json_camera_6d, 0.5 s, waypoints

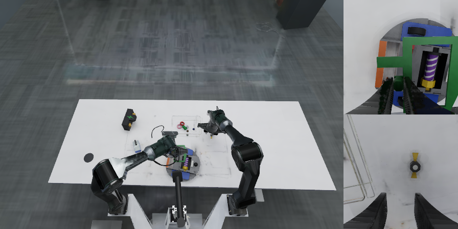R 229 111 1080, 3 47 88, 96 23 -15, 30. L 5 206 949, 11 37 92, 99 -2 -11, 11. Camera 1059, -2 -53 -85
{"right": {"position": [0.229, 0.111, 1.080], "rotation": [0.271, -0.852, 0.449, 0.962, 0.227, -0.151], "gripper": 0.030}, "left": {"position": [0.005, 0.206, 0.949], "rotation": [0.027, -0.928, 0.372, 0.994, -0.015, -0.109], "gripper": 0.011}}

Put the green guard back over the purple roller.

{"right": {"position": [0.256, 0.103, 1.094], "rotation": [0.271, -0.850, 0.451, 0.962, 0.220, -0.163], "gripper": 0.030}, "left": {"position": [0.033, 0.237, 0.976], "rotation": [0.172, -0.891, 0.419, 0.985, 0.153, -0.080], "gripper": 0.000}}
